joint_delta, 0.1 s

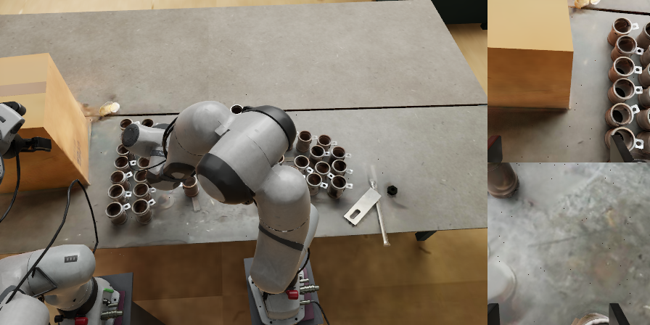R joints 54 8 -12 -136 -35 135 125, 417 -43 120, 26 -36 -90, -84 -54 -3, 88. L joints 6 -63 7 -161 2 125 7, 346 370 383, 46 1 -89, 3 -100 1, 88. Camera -279 -165 1193, 53 -6 -84, -12 -99 0

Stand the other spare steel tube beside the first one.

R494463511457573522467501
